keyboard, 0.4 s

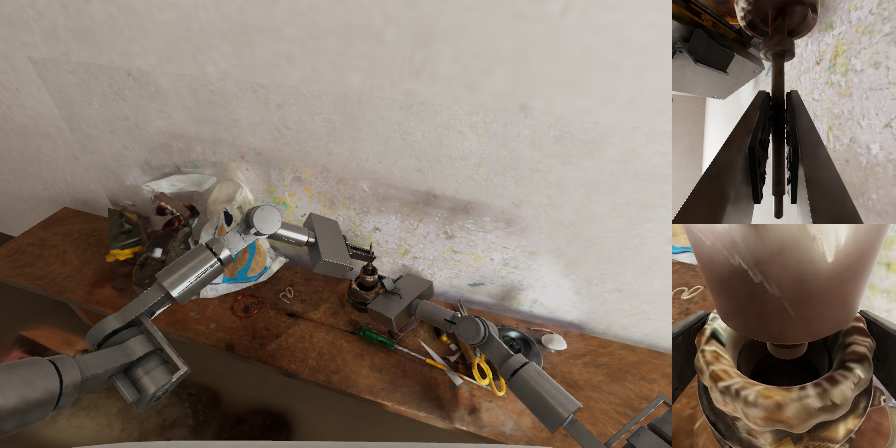R 88 733 585, -63 37 68, 74 1 68, 79. L 89 609 580, 84 51 18, -21 0 98, 7. Base. Camera 809, 0 65 76, 100 0 0

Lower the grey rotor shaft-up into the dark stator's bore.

R> x41 L> d2 f4 x7
